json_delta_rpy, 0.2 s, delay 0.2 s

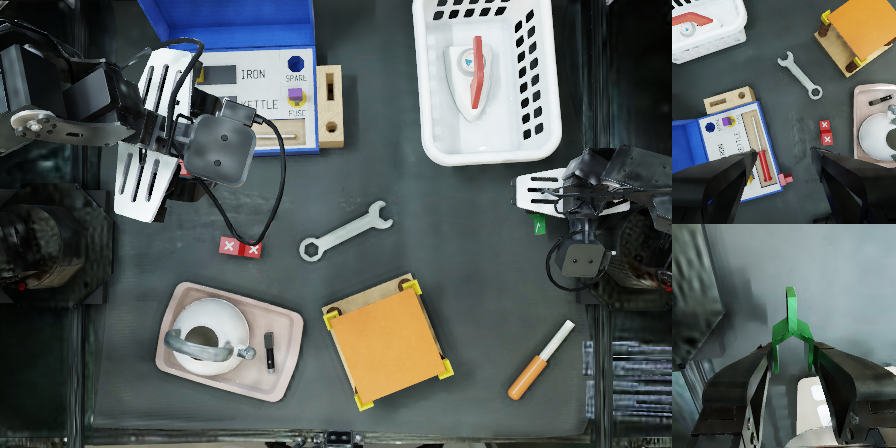R 67 -307 70, -8 3 -100, 4 100 3, 31. L 95 132 314, -5 -36 -93, -97 25 -4, 45. Camera 0 -2 857, 4 1 -100, 0 -100 -1

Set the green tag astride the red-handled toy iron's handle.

{"right": {"position": {"x": 3.1, "y": 45.3, "z": 28.6}, "rotation": {"roll": 6.6, "pitch": 8.2, "yaw": -4.3}, "grip": 0.00}, "left": {"position": {"x": 14.2, "y": -49.4, "z": 3.6}, "rotation": {"roll": -6.8, "pitch": -5.8, "yaw": -14.7}, "grip": 0.72}}
